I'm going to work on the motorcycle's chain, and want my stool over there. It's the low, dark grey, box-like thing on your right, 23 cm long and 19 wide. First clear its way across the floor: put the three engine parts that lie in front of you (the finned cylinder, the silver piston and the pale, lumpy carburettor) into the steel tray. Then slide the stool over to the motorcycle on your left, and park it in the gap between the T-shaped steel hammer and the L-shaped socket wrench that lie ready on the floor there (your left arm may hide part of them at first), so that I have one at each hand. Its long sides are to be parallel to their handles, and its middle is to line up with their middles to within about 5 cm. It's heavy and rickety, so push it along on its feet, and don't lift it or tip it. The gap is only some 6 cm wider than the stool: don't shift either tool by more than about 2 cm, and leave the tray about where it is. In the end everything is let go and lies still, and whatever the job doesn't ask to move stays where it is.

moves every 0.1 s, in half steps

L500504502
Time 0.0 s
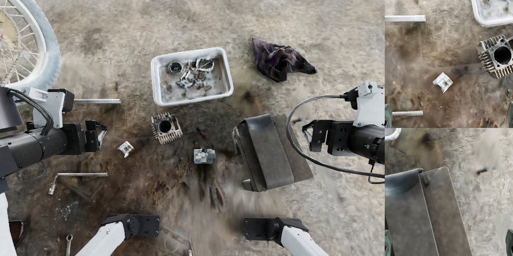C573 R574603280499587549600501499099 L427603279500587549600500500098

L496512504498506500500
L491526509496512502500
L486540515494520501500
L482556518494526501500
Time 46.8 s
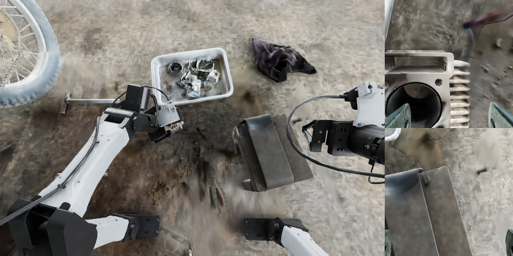C573 R574603280499587549600501499098 L470656297538590523540507408066

L504548500488500501500
L504540498488500501500
L504536498488500501500
L504538496488502501500
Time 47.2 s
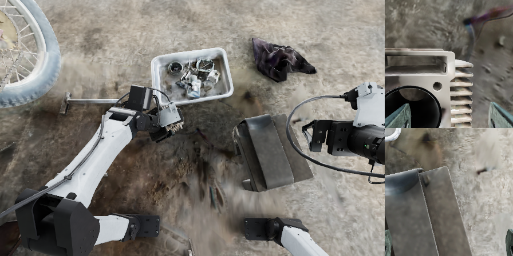C573 R574603280499587549600501499098 L470660298537591520540504408066

L504538498488502501500
L504536498490502501500
L504530498492502501500
L504524498492502501500
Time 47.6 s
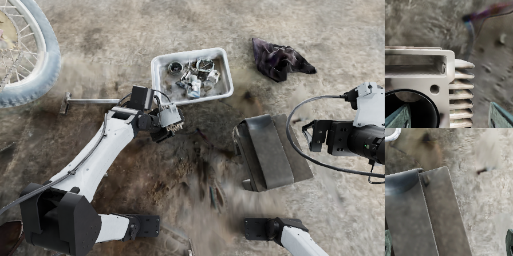C573 R574603280499587549600501499098 L470662297537591518540502408066

L504524498492502501500
L504524498492502501500
L504524498492502501500
L504524498492502501500
L502520500
L502506502
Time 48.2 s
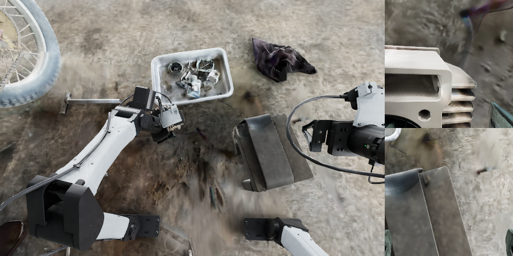C573 R574603280499587549600501499098 L470665297537592515540499408066

L502498502
L502496504
L502496504
L502496504
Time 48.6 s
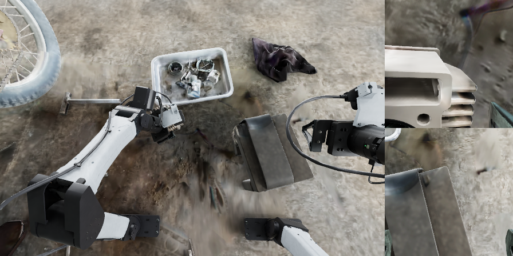C573 R574603280499587549600501499098 L470665297537592514540498408066

L502496502
L502496502
L502496502
L500496502
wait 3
L502498502506500501500
L502498502510500499500
L502500504518498500500
L500502500522498502500
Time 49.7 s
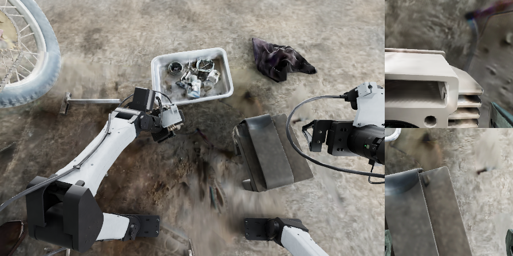C573 R574603280499587549600501499098 L470665298537591518540502408066

L502500500524498503500
L502500500524498503500
L504498500526498503500
L504496500526498503500
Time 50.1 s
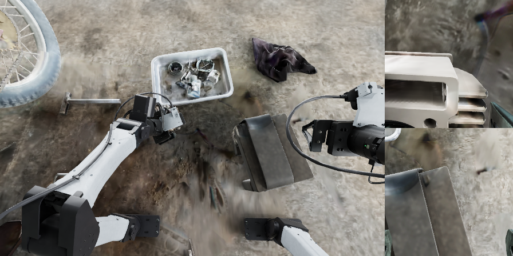C573 R574603280499587549600501499098 L471666299535588532540517410066

L504496498526498501500
L504494498526498501500
L504492496518498500500
L503492494508498501500
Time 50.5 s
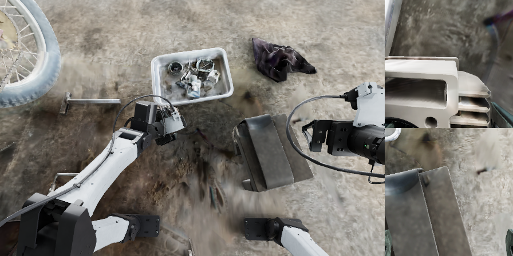C573 R574603280499587549600501499098 L471667301534584542539528412066

L501492492
L499494490
L501494490
L501494490
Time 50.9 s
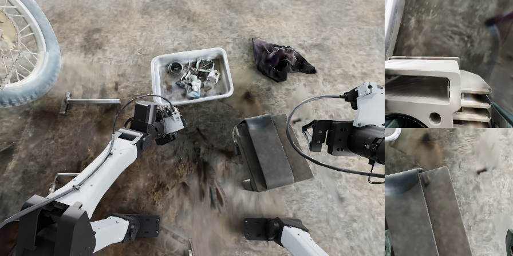C573 R574603280499587549600501499098 L471666301534584543539529413066

L501498490
L501504492
L501504494
L500502496
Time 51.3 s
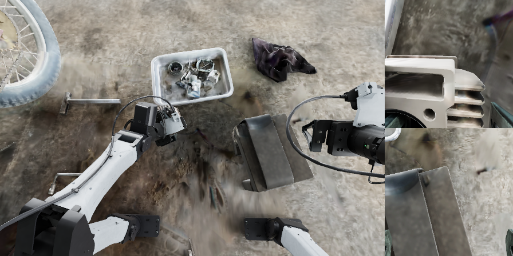C573 R574603280499587549600501499098 L471666300534584543540529413066

hold
hold
hold
hold
L506500503502508496489
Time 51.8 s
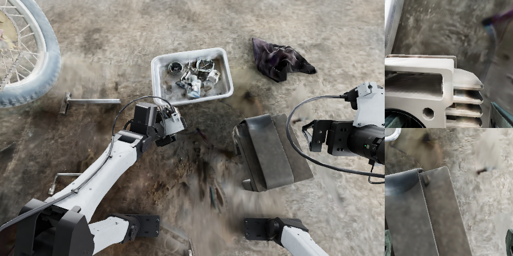C573 R574603280499587549600501499098 L471666300534583544540529413064

L508500503503518492489
L508500501501516492488
L508502497499514494493
L504504498498508496500
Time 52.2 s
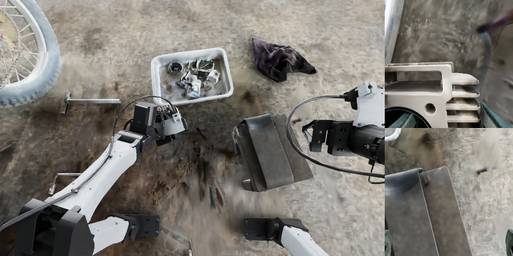C573 R574603280499587549600501499098 L473665300538582543536530412049

L500506502498506498500
L500506502
L500506502
L500506502498504498460
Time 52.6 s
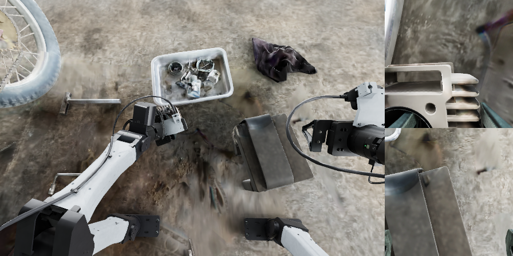C573 R574603280499587549600501499098 L473665299539582542535529411045

L500506502498502498460
L501502506500502498460
L504502504500502500460
L503502506502502500460
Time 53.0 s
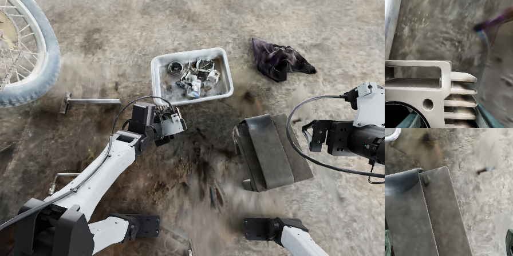C573 R574603280499587549600501499098 L473665299540582541535528411041

L504492502
L504482500
L502464498500502500490
L502446496
L506424499490498497460
L509402505482496496461
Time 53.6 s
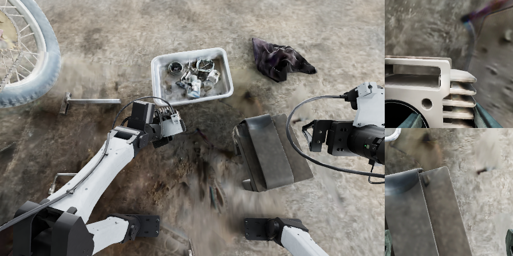C573 R574603280499587549600501499098 L471664294536588529534517407039

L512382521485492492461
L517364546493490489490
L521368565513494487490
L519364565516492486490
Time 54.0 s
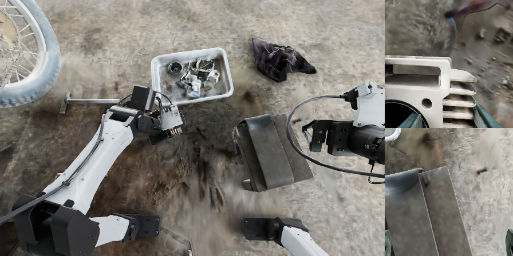C573 R574603280499587549600501499098 L471654294535592516537501407027

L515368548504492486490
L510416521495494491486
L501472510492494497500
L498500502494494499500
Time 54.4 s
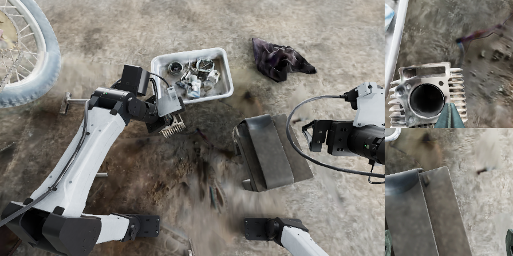C573 R574603280499587549600501499098 L474641298540590517537501407000

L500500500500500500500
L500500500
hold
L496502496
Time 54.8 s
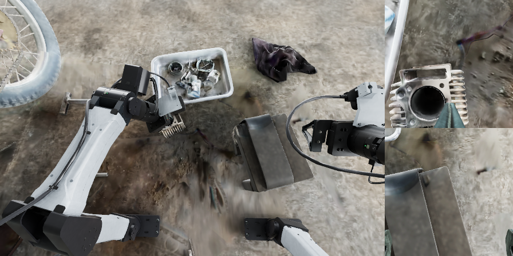C573 R574603280499587549600501499098 L474641299540590517537501407000

L496502496
L496502496
L494504495496490502514
L492506497496480502508
L490508499496464502510
